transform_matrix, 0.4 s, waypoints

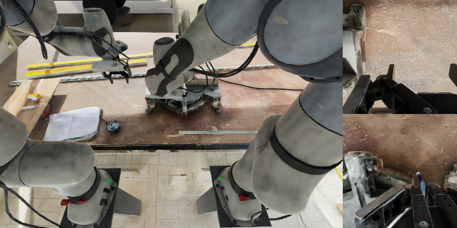R 385 -7 106, 2 1 -100, 5 100 1, 8. L 491 245 164, 0 1 -100, -3 100 1, 82. Camera -124 -26 705, 59 -1 -81, -2 -100 -1
right matrix: -0.999 0.050 0.020 0.385 0.050 0.999 0.010 -0.007 -0.019 0.011 -1.000 0.106; gripper: 0.008
left matrix: -0.999 -0.033 0.000 0.491 -0.033 0.999 0.006 0.245 0.000 0.006 -1.000 0.164; gripper: 0.082

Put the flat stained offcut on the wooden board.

right matrix: -0.997 0.073 0.023 0.391 0.073 0.997 -0.008 0.022 -0.023 -0.006 -1.000 0.098; gripper: 0.000
left matrix: -0.999 -0.034 0.001 0.491 -0.034 0.999 0.005 0.245 -0.001 0.005 -1.000 0.164
